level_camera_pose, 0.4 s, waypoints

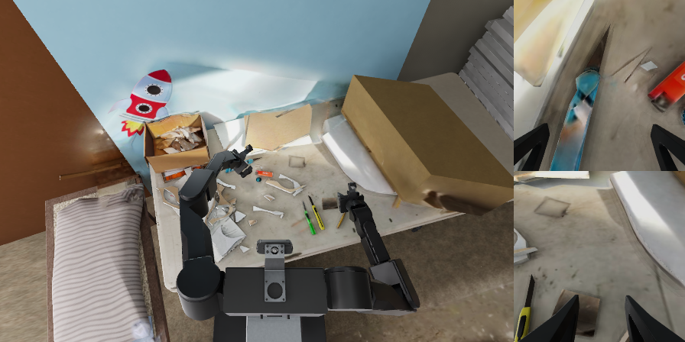R 355 1247 554, -17 58 80, 98 0 20, 41. L -91 1324 746, 37 88 30, 63 1 -78, 91. Camera 1355, -2 88 48, 100 2 0
R589812388483558580598500520041 L477831437537588530563501422091

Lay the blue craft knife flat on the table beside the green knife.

R589812388483558580598500521042 L477835436536589529562500422092
